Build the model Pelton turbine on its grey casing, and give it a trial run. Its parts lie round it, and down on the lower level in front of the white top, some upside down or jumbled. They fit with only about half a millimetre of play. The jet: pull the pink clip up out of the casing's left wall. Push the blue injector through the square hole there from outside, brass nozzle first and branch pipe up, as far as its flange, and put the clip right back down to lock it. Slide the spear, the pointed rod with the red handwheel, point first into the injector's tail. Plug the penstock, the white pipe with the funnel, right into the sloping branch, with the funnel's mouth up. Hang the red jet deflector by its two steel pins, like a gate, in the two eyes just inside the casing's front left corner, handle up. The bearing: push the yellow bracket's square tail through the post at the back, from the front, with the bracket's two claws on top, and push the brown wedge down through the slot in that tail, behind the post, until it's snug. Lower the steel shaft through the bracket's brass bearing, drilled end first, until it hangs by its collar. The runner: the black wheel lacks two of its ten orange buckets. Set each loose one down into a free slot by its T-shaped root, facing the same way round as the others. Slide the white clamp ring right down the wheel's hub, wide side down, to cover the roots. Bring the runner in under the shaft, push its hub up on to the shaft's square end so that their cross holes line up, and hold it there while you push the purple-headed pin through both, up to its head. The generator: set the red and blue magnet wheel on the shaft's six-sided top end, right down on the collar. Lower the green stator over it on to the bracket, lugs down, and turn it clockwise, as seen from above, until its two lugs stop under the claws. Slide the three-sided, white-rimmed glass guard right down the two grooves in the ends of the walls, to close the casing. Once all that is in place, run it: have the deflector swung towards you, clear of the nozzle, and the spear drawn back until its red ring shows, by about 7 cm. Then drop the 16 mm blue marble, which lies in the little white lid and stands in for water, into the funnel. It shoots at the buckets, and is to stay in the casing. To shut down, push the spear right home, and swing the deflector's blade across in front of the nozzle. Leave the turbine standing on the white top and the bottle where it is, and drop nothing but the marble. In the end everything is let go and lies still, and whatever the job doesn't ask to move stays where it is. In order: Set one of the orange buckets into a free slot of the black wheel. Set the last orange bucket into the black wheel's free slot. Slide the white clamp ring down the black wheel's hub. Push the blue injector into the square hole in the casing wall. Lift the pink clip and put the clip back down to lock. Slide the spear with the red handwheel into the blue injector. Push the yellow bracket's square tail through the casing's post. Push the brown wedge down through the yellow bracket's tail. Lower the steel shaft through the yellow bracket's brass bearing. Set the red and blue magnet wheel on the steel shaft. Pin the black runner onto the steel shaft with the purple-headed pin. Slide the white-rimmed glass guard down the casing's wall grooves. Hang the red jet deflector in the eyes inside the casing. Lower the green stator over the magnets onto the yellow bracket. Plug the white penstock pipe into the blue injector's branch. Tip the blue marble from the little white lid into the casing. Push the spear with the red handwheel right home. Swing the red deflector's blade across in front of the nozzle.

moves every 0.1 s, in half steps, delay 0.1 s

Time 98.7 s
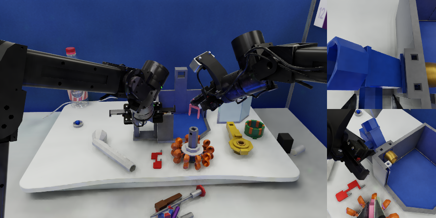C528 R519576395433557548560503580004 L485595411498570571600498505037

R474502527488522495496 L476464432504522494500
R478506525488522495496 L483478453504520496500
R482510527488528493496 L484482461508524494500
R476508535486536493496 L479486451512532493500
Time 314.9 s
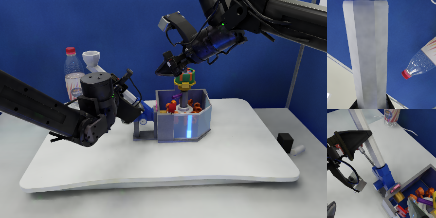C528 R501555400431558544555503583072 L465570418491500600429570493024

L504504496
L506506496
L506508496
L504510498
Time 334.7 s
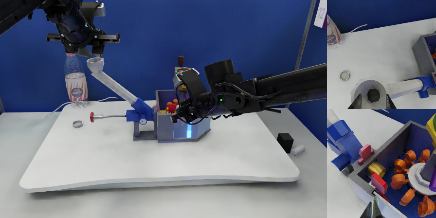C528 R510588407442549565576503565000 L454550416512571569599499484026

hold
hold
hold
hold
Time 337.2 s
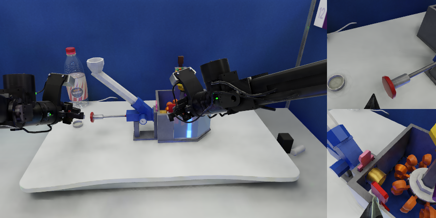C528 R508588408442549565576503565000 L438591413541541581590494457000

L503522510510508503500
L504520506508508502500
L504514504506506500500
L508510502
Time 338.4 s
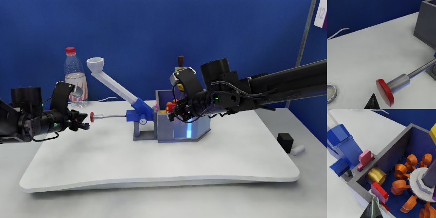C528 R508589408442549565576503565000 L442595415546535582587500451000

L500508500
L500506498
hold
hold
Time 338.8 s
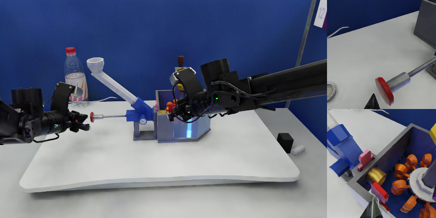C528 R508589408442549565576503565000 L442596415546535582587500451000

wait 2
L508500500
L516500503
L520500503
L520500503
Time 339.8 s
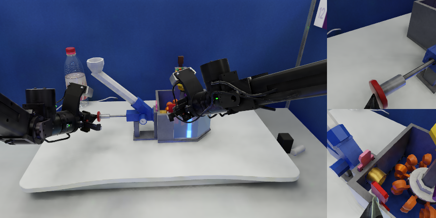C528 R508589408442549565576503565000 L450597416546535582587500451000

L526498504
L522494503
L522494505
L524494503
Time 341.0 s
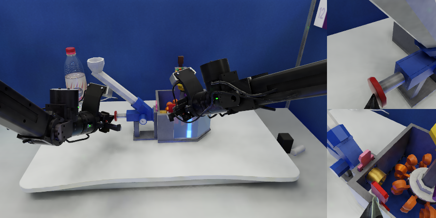C528 R508589408442549565576503565000 L462597416546536581587499451000

L504494502
L504494502
L504494502
L502494502
L504494502
L504496500
L504496500
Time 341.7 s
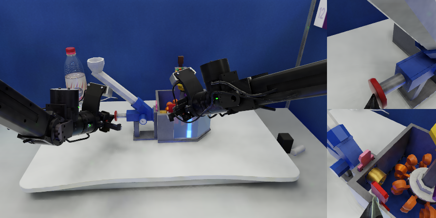C528 R508589408442549565576503565000 L462597416546535582587499451000

L502496500
L502498500
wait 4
R500500508
R501500516
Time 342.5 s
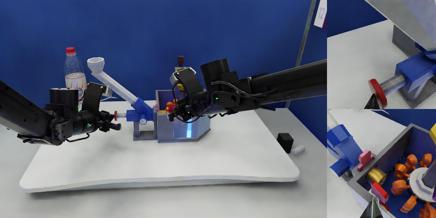C528 R508588409442549565576503565000 L462597416546535581587499451000

R503500518
R505500514
R503500510
R501500510
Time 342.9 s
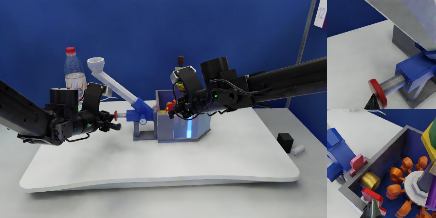C528 R508589412443549565576503564000 L462597416546535581587499451000

R497500512
R495500512
R495500510
R495500510
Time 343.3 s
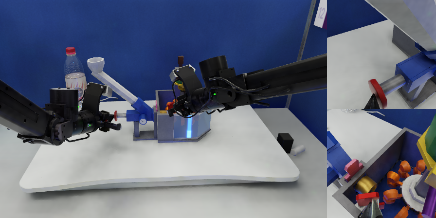C528 R508589414443549565576503564000 L462597416546535581587499451000

R495500510
R494500508
R492500506
R490500505
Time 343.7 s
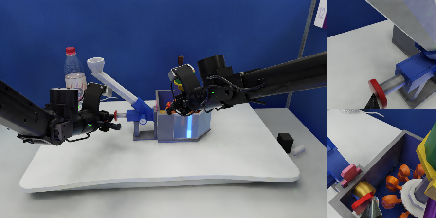C528 R507589416443549565576503564000 L462597416546535581587499451000

R492500502
R496500500
hold
hold
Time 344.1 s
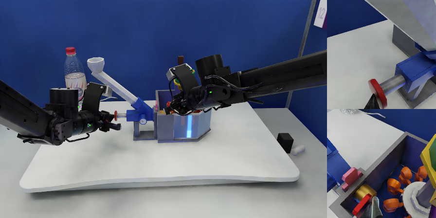C528 R506589416442549565576503565000 L462597416546535581587499451000

hold
R512496499 L488500499
R522492495 L474500498
R533470478 L463490486
R534452464 L452482473500492504500
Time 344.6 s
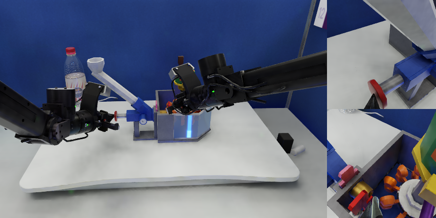C528 R509587415443550565577503564000 L461595415551533580585498447000

R533444458 L448482467498490506500
R530450460 L444468461494490506500
R528454464 L441452452494490506500
R520464473 L458470467494492504500
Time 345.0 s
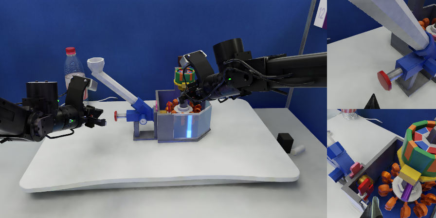C528 R515577409443549566576503564000 L455586409550532580585499448000

R513474481 L475506486492492504500
R509484487 L482524497492492506500
R507486490 L480518501494490506500
R507484490 L480516503496490504500
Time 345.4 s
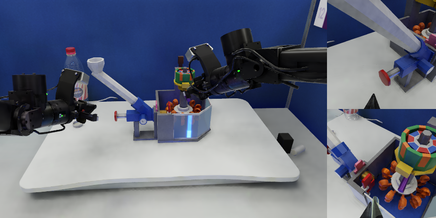C528 R517572406443550565576503564000 L453583406551532580585498447000

R507482490 L480516503496490504500
R507482490 L484512503496492504500
R504486492 L490508501498494502500
R502492494 L494504500
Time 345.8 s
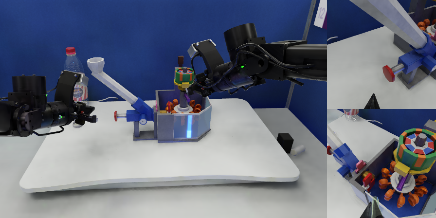C528 R518570405443550565576503564000 L451585406548534581586499450000

R500496498
R500496498
R500496498
R500496498
R500496498
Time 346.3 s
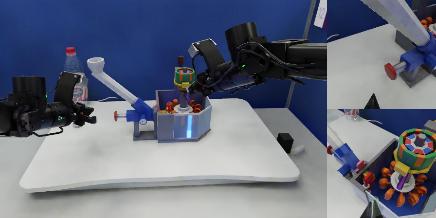C528 R518569404443550565576503565000 L450585406547535581587499451000

hold
hold
R500500500500502500540 L500500500500500500540
R500500500500502500540 L500500500500500500540
R500500500500502500540 L500500500500500500540
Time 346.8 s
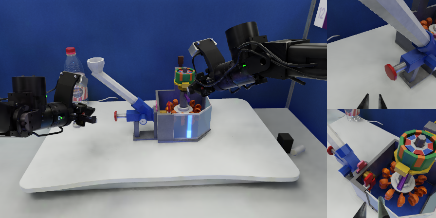C528 R518569404442549565576503565020 L450585406547535581587499451022

R500500500500502500529 L500500500500500500528
R500500500500500500516 L500500500500500500515
R500500500500500500506 L500500500500500500505
hold
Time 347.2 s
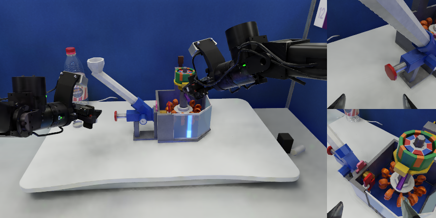C528 R519569404443549565576503565059 L450585406547535581587499451060

hold
hold
hold
hold
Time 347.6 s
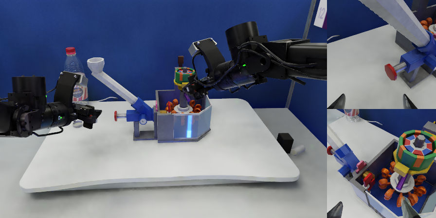C528 R519569404443549565576503565059 L450585406547535581587499451060

hold
hold
hold
hold
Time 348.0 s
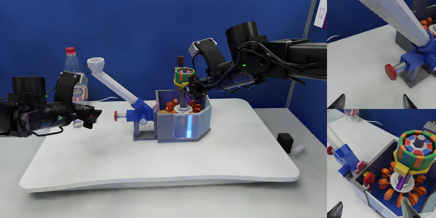C528 R519569404443549565576503565059 L450585406547535581587499451060

hold
hold
hold
hold
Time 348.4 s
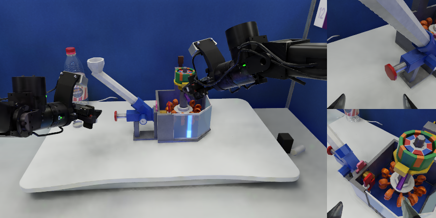C528 R519569404443549565576503565059 L450585406547535581587499451060

done
